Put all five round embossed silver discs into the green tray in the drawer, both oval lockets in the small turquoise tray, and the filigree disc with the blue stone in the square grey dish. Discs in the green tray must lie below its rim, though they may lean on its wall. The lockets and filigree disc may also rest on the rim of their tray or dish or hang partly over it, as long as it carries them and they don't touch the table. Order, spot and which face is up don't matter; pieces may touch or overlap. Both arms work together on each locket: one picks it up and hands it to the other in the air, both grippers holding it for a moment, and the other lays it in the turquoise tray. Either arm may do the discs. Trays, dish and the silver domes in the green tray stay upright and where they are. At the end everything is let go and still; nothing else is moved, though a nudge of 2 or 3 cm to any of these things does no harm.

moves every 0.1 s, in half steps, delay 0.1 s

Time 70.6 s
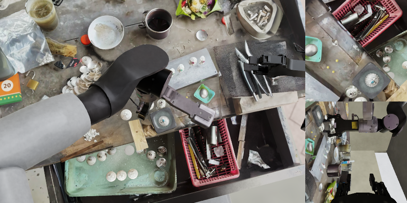C576 R559708321401500510500400500040e639652261 L503745307500600501456501410036e448641263

L498500502500500502464
L500498500500500502464
L500498500500500500473
L498498500500498500473
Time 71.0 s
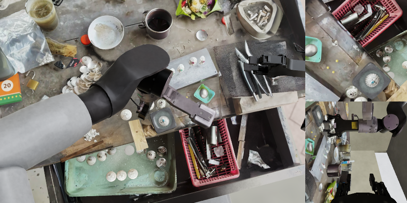C576 R559708321401500510500400500040e639652261 L503745307500600500456500410029e449641263

L498498500500498500473
hold
L500488502
L500478500
L500456502
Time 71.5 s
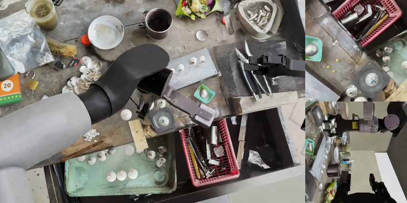C576 R559708321401500510500400500040e639652261 L503743307500600500456500410029e448640263

L500442502
L499460504
L500486502
hold
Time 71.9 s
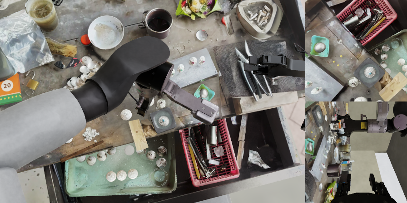C576 R559708321401500510500400500040e639652261 L503736308500600501456501410029e446635262

hold
L484500479500510502490
L467500459502520502490
L457500447504526503490
L454498442506528503490
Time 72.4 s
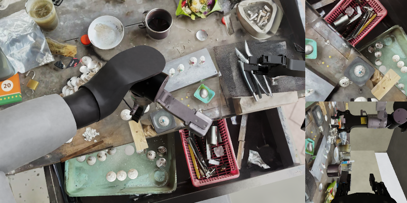C576 R559708321401500510500400500040e639652261 L497736301499600502446501416029e441633260

L461498450504524503490
L459500449504524503490
L458500445504526503490
L461500448501524504490
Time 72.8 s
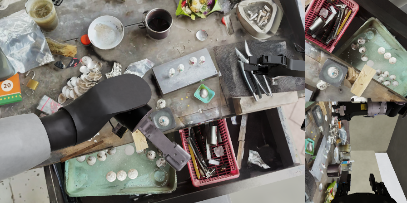C576 R559708321401500510500400500040e639652261 L489736290497600506431502428029e432628254

L461500450504524503490
L458500445504526503490
L460500445502522502490
L461498448504524503490
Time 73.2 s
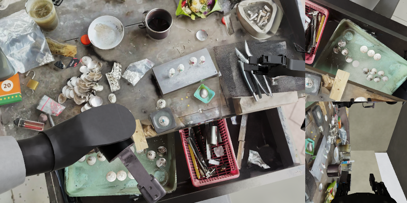C576 R559708321401500510500400500040e639652261 L481736280496600509419502441029e424624247

L458498445504526503490e449502449
L461500448502522502490e449514449
L464510444502524502490
L460516441504532503490
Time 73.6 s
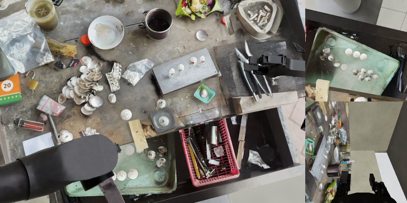C576 R559708321401500510500400500040e639652261 L473736271496599514409502458029e415625238

L472512456502522502490e460522452
L481532470500508502490e470550466
L489558473
L487564471498502500490
